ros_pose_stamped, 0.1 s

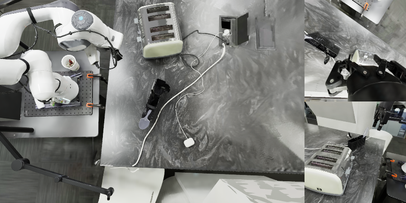R 386 111 312, 17 14 -98, -40 92 6, 88. Camera 540 -327 1255, 1 17 -99, 100 -4 0
pose: {position: {x: 0.3859, y: 0.1111, z: 0.3116}, orientation: {x: -0.199, y: 0.974, z: 0.052, w: 0.098}}
gripper: {position: 0.0876}

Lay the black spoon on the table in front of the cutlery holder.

pose: {position: {x: 0.4231, y: 0.0731, z: 0.3006}, orientation: {x: -0.236, y: 0.963, z: 0.060, w: 0.115}}
